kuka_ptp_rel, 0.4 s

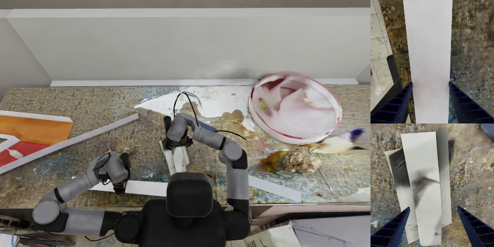R joints -113 -31 71 -72 -98 93 -32, 420 19 95, 17 4 -98, 18 -98 0, 85. L joints 68 109 94 -141 112 89 -50, 210 302 76, 1 12 -99, 100 -9 -1, 65. Camera -107 -7 1160, 55 -1 -84, -1 -100 0

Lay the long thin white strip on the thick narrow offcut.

R: PTP_REL {A1 3.03, A2 -11.35, A3 0.41, A4 -16.31, A5 -0.53, A6 -0.61, A7 17.58}
R: GRIP(84.5)
L: PTP_REL {A1 -0.81, A2 13.62, A3 0.70, A4 5.48, A5 -0.76, A6 -2.08, A7 3.49}
L: GRIP(24.6)
